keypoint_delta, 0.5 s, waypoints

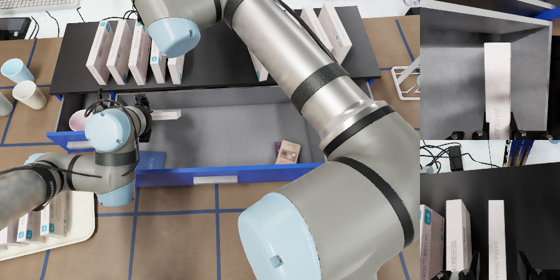R -126 534 565, 3 91 42, 100 0 -7, 43. L -217 696 399, -1 82 57, -2 -57 82, 20. Camera 808, -5 91 41, 100 5 0

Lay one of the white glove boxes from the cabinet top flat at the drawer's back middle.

R500548501504501499495501500 L500527522501506493501494509
